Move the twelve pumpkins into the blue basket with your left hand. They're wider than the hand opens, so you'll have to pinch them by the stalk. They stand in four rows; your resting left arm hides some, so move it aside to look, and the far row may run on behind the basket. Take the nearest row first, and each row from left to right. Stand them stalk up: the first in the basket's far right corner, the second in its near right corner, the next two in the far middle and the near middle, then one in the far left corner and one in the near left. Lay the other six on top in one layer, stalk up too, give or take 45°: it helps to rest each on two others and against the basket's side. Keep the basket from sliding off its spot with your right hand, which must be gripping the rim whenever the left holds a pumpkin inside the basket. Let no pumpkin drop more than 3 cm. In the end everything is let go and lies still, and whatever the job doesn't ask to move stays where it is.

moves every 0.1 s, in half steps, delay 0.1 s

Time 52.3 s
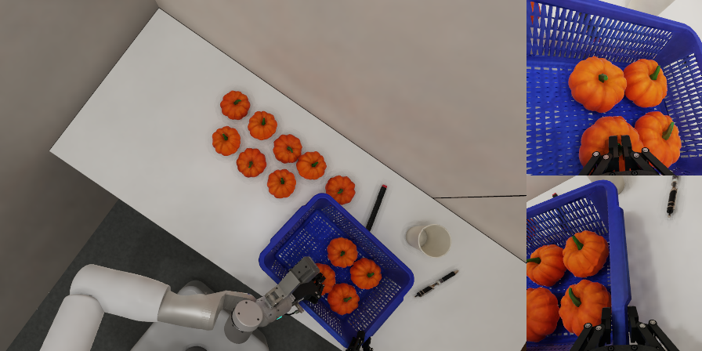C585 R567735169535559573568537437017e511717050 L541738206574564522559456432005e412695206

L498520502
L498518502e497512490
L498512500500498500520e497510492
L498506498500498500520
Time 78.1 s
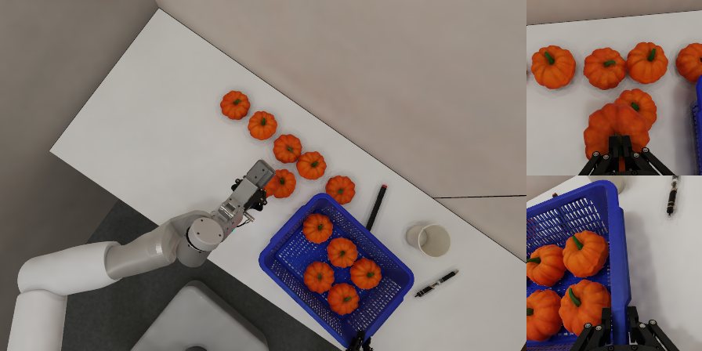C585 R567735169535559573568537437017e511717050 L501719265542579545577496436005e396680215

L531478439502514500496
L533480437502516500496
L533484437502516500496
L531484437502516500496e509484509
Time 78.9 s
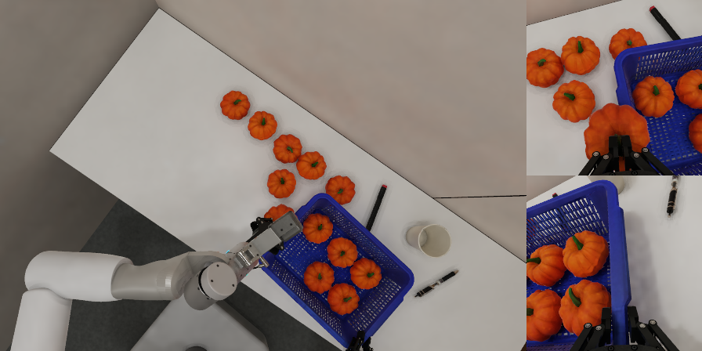C585 R567735169535559573568537437017e511717050 L513713240550579536561497421005e400678217

L532496435502518500496
L530502435502518500496e517484506
L529514439502516500496e515486506
L527522443502516500496
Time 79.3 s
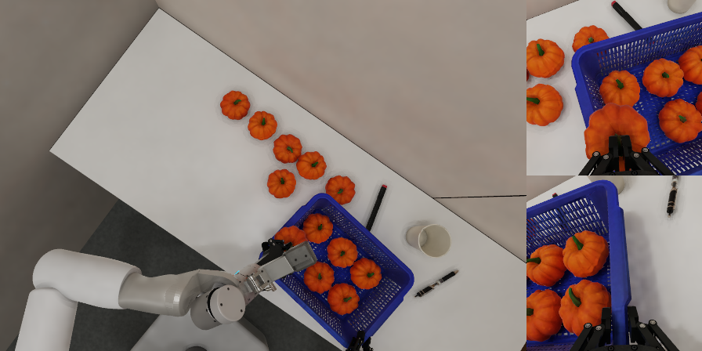C585 R567735169535559573568537437017e511717050 L519713227554579530551497414005e404678217

L524538448500516500496
L517550456500514502496
L510564469500512502496
L506566481500510502496
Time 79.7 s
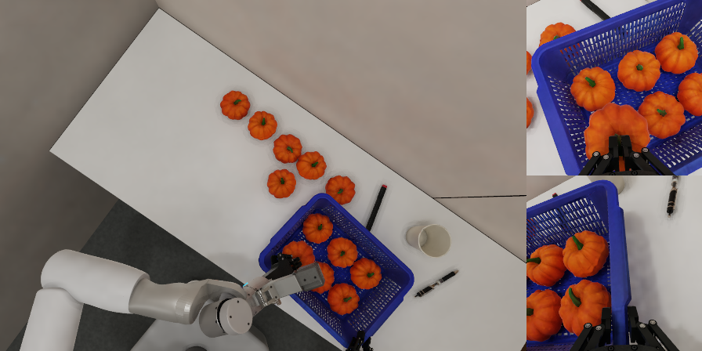C585 R567735169535559573568537437017e511717050 L524721218557578525542498409005e406680216

L499544490
L500536496
L502538498500502500496
L498546498
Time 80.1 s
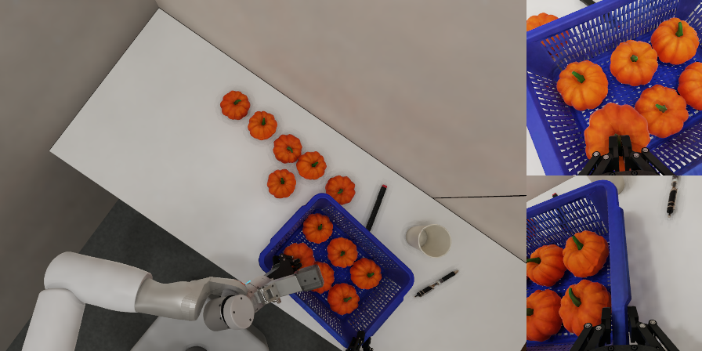C585 R567735169535559573568537437017e511717050 L524730216558578523539499408005e406683215

L498530500
L500524500
L500520498
L500520498
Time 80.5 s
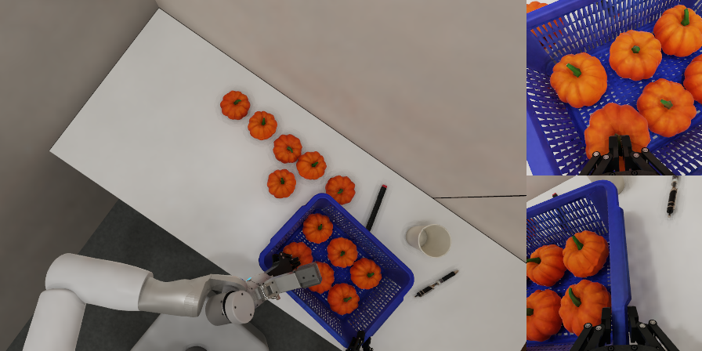C585 R567735169535559573568537437017e511717050 L524736216558579523538499408005e405684214

L500518498
L500516500
L500516500
L500516500
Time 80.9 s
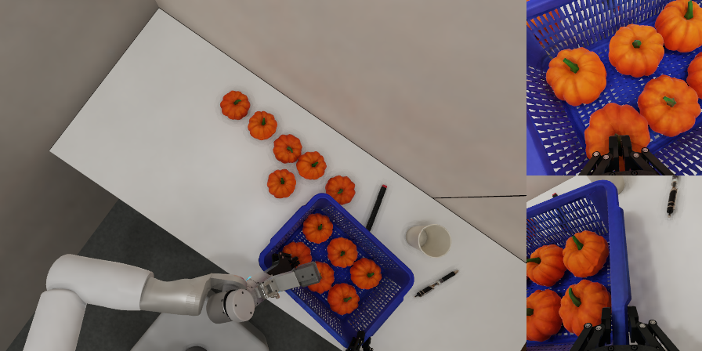C585 R567735169535559573568537437017e511717050 L524739216557579523538499408005e405685213

L500514498
L500508498500502500520
L500502500500502500520
L500502502500500500515
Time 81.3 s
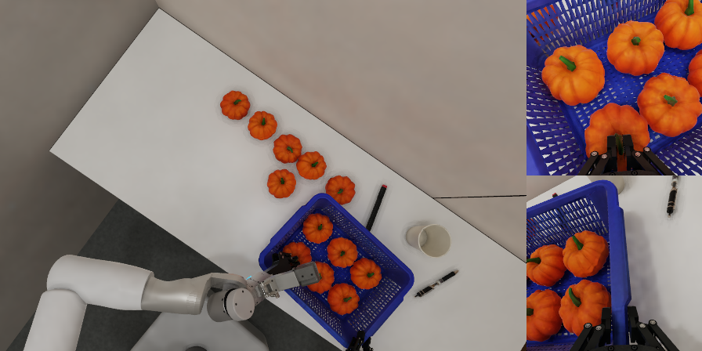C585 R567735169535559573568537437017e511717050 L524741216558579522537498407014e405686213

hold
hold
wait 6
L500480500
L500460500
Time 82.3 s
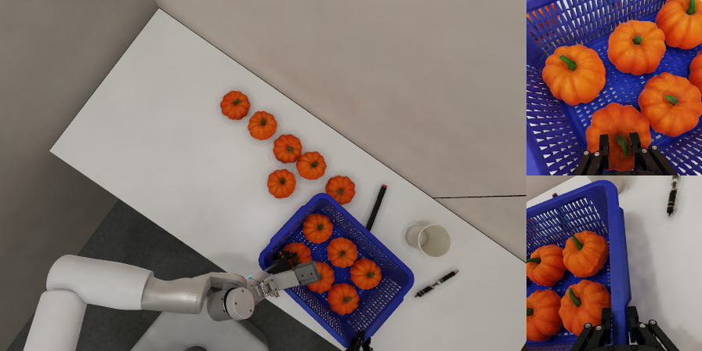C585 R567735169535559573568537437017e511717050 L524741216557579522538498407023e405685213

L498436516500496498500
L492426533498490496500
L488440551499484492500
L485460559497482492500
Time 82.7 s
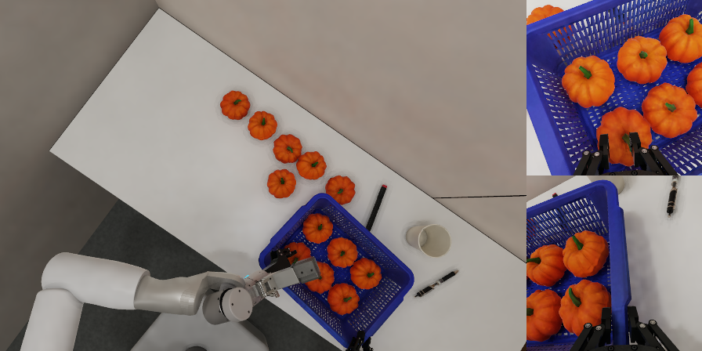C585 R567735169535559573568537437017e511717050 L523729220558578524543496410023e404683215

L481480564495480491500
L480488570495476491500
L478498570495474491500
L478502568495474491500
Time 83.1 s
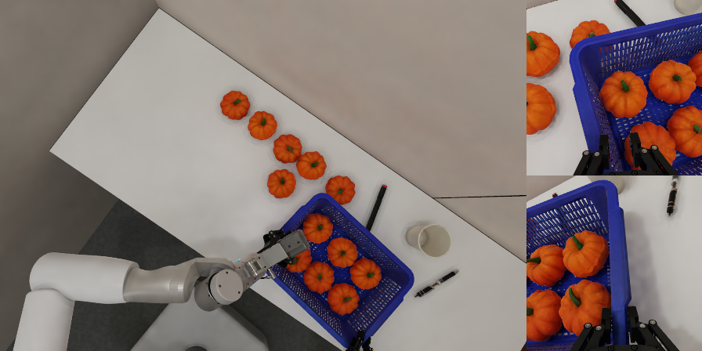C585 R567735169535559573568537437017e511717050 L520725233559575530555490417023e399681215

L478506568495476491500
L478508568495476489500
L476508570495476489500e485516490
L476510566495478491500e489516491
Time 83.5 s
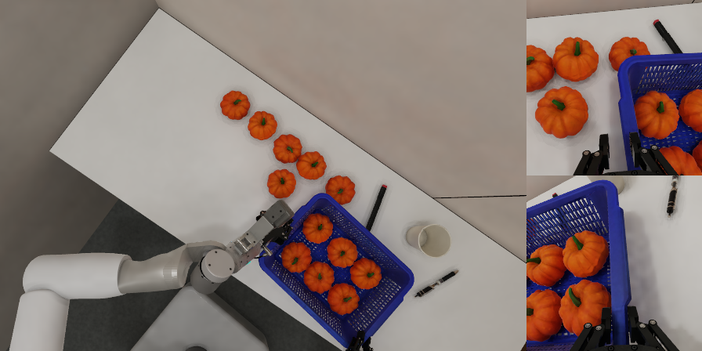C585 R567735169535559573568537437017e511717050 L516725247558572538568483429023e396682214

L486508539496486496500
L488508533496490498500
L488506539496490496500
L487506541498490496500
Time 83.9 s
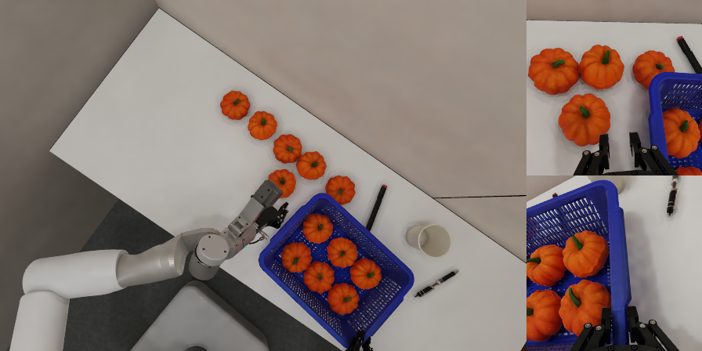C585 R567735169535559573568537437017e511717050 L513727256557570542574478436023e395684213

L489506527498492498500
L492508521
L492510519
L492508517500498500500
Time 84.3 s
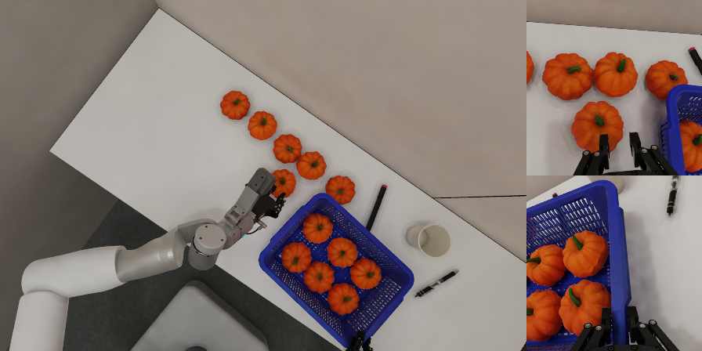C585 R567735169535559573568537437017e511717050 L512728262557570544576476440023e395684213

L492508515
L494508513500498500500
L492508515500496500500
L494508513
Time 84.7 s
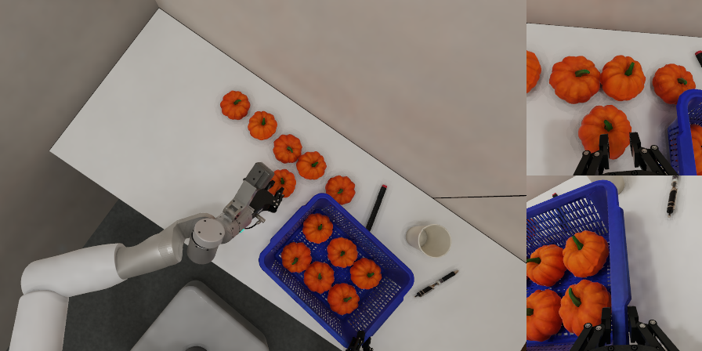C585 R567735169535559573568537437017e511717050 L511729265556569545577476441023e395684213

L495508507
L498504502
hold
hold
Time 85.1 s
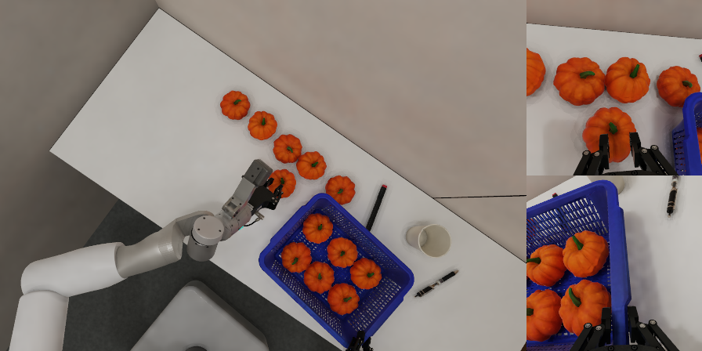C585 R567735169535559573568537437017e511717050 L510730266556569545577476441023e395684213

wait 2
L509524509
L518546518
L518550516
L517542514
L513528512
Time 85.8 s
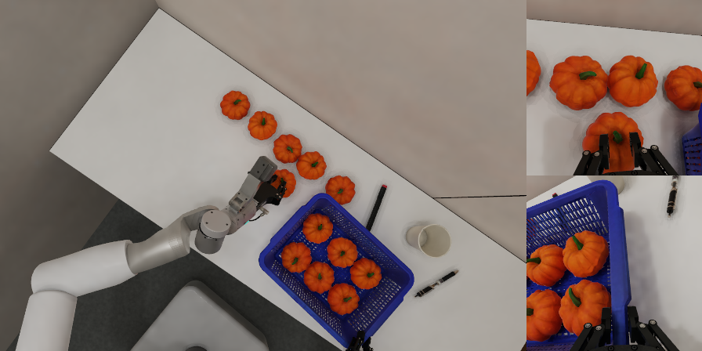C585 R567735169535559573568537437017e511717050 L514738269556569545577476441023e399686213

L509518509
L507508507
L506506503
L504506500500500500477
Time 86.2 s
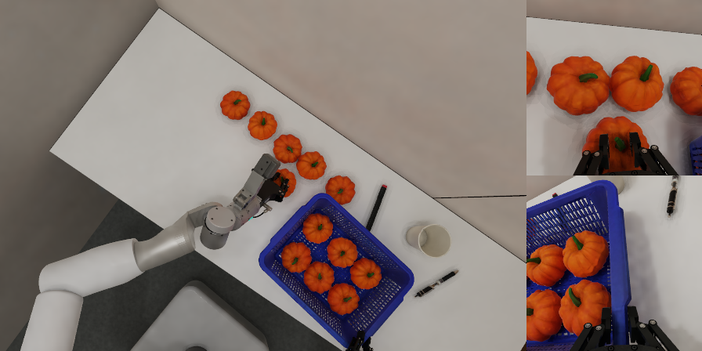C585 R567735169535559573568537437017e511717050 L515741271556569545577476442023e402687212

L502506498500500500477
L500502498500500500488
L498502500500500500495
L498502500500500500495
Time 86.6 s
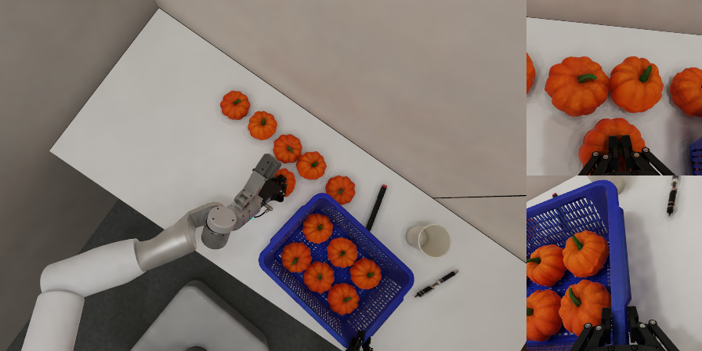C585 R567735169535559573568537437017e511717050 L516742271556569545577475442005e402687212

hold
L498492500
L498482500
L502458498
L504438500
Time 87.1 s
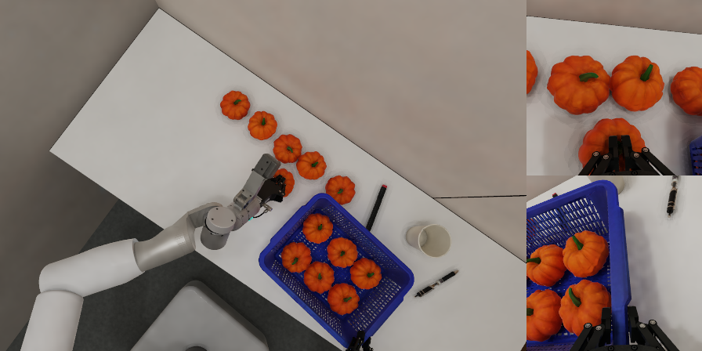C585 R567735169535559573568537437017e511717050 L515740271555570545578476442005e402687212

L513414493
L518402484
L532398465
L537406456
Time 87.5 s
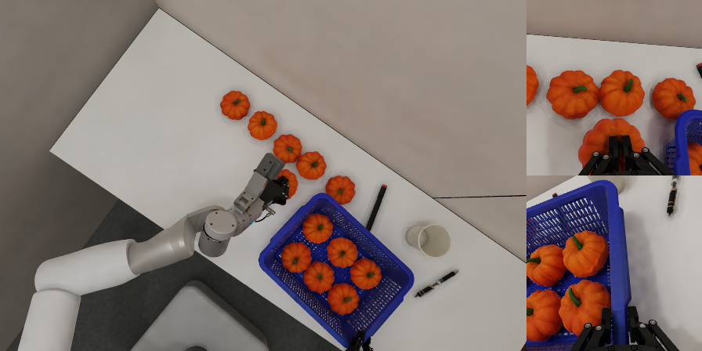C585 R567735169535559573568537437017e511717050 L517725268555570546578476443005e402684214

L537426456e530502499
L528440467e527502497
L516468482
L509486493
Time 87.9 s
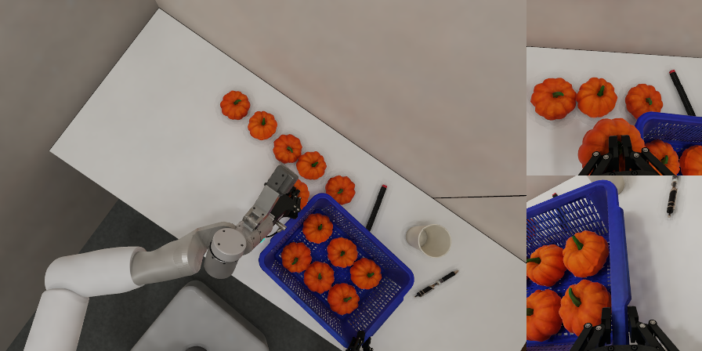C585 R567735169535559573568537437017e511717050 L522712261556570546578476442005e407683214

L502494498
L502494498
L502494498
L502494498
L502494498
L502496498
hold
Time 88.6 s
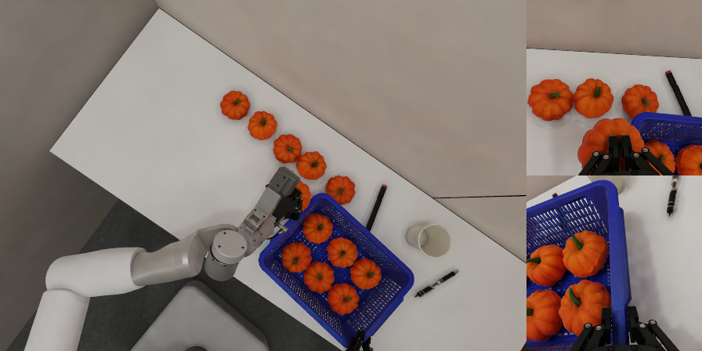C585 R567735169535559573568537437017e511717050 L523711261556569545578475442005e407683214

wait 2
L514500479498502500496
L531502461498504500496
L542504446500508498496
L541506444500508498496
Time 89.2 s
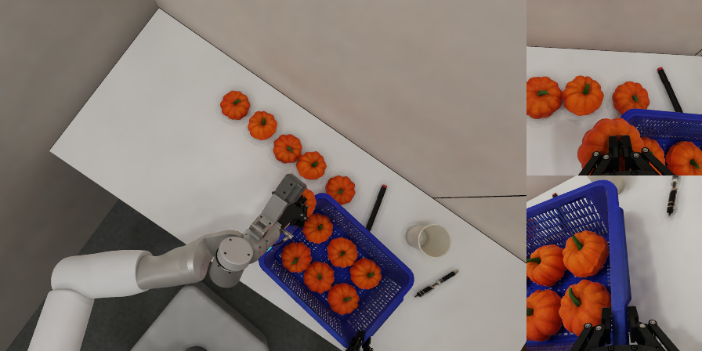C585 R567735169535559573568537437017e511717050 L527711255557569544576475440005e410684214

L539508444498510500496
L541510444498510500496
L540508446498510500496
L540508446498510498496
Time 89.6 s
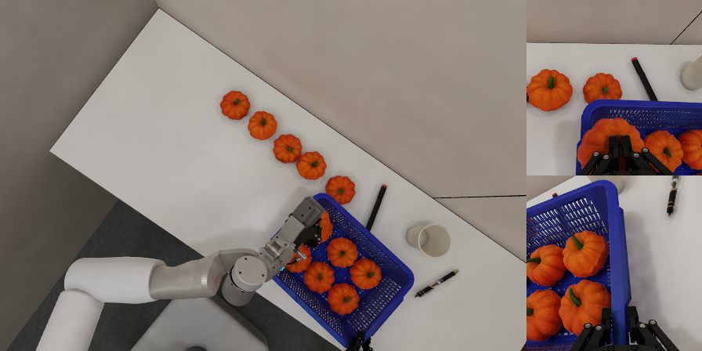C585 R567735169535559573568537437017e511717050 L535712244561569539571474435005e415685212

L538508448498512498496
L538510446498512500496
L538510448498512500496
L540508446498512500496
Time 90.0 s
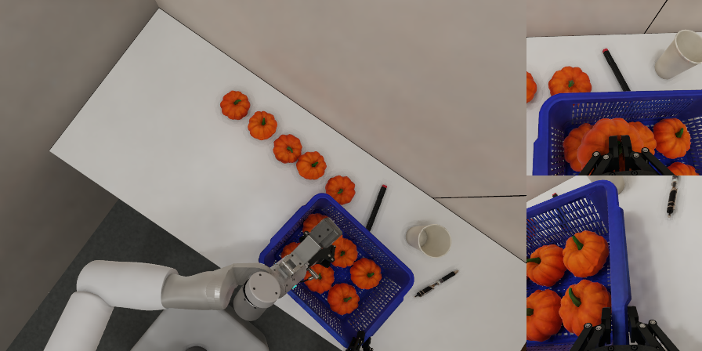C585 R567735169535559573568537437017e511717050 L543713232565569533565472430005e421686210

L538508448498512500496
L540508446498512500496
L540510450498512500496
L540508448498512500496
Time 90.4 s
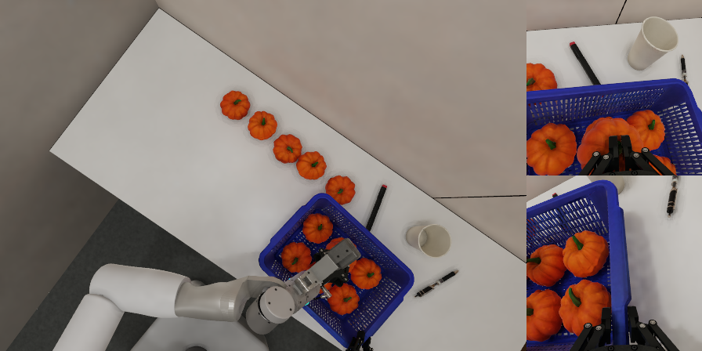C585 R567735169535559573568537437017e511717050 L552714221568568525558470424005e427687208

L538510450498510500496e533510478
L540510446498510500496e535510476
L539516444496510500496
L538516448498510500496
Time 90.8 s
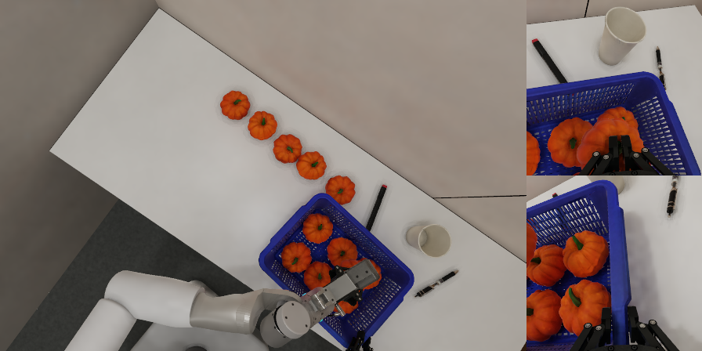C585 R567735169535559573568537437017e511717050 L560715210571568519552468420005e434687204

L538518450500508500496
L538518452500506500496
L521514470
L514522481
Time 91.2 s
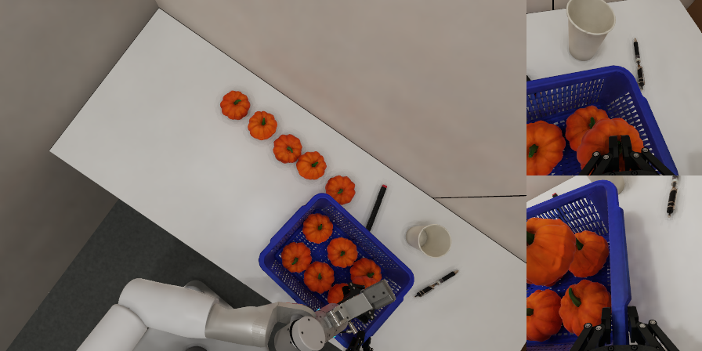C585 R567735169535559573568537437017e511717050 L568718199572568514547468418004e440688200

L516530486500500500496
L514534479e513496493
L507524491e506492501
L502520498
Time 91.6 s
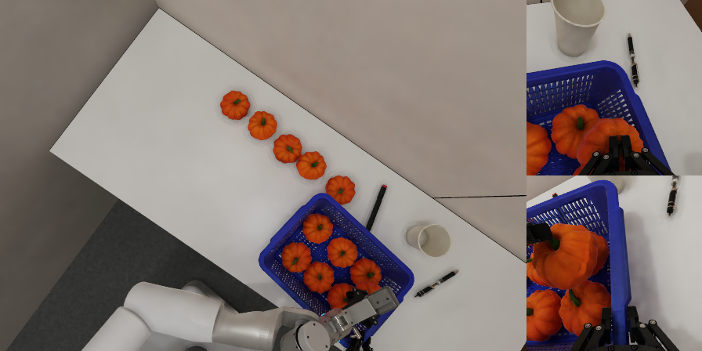C585 R567735169535559573568537437017e511717050 L571722196572568514546467418004e442688199

L502520500
L500524500
L500524500
L500520502
